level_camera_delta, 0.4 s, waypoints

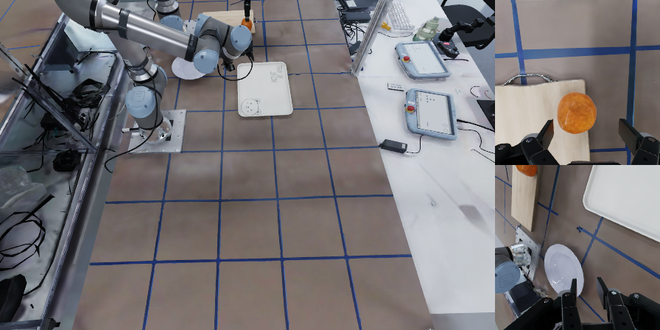R -135 802 977, -33 77 54, 36 64 -68, 28. L -20 889 1447, -1 100 0, -2 0 -100, 82. Camera 1003, -2 88 47, 100 2 0

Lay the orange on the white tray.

R500500500500500500499 L493573512500500499500
